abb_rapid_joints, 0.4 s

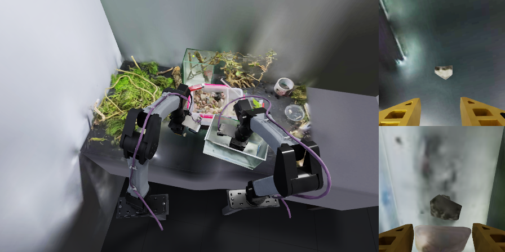R joints 7 83 51 -56 -5 -58, 229 -185 73, 1 9 -100, 91 -41 -3, 48. L joints -25 117 85 -59 8 91, 330 50 53, -8 -13 -99, -90 44 1, 32. Camera -104 45 891, 47 -3 -88, -7 -100 0
T_ROB_R: MoveAbsJ [7.5,83.4,50.6,-56.0,-5.4,-58.2], vmax, fine, tool0;
T_ROB_R: g_MoveTo 48.1;
T_ROB_L: MoveAbsJ [-25.2,116.6,85.4,-59.5,8.5,90.9], vmax, fine, tool0;
T_ROB_L: g_MoveTo 31.9;

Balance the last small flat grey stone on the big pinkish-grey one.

T_ROB_R: MoveAbsJ [8.6,83.9,48.6,-51.9,-4.0,-56.9], vmax, fine, tool0;
T_ROB_R: g_MoveTo 45.0;
T_ROB_L: MoveAbsJ [-26.2,117.2,85.3,-59.0,7.9,91.9], vmax, fine, tool0;
T_ROB_L: g_MoveTo 30.7;
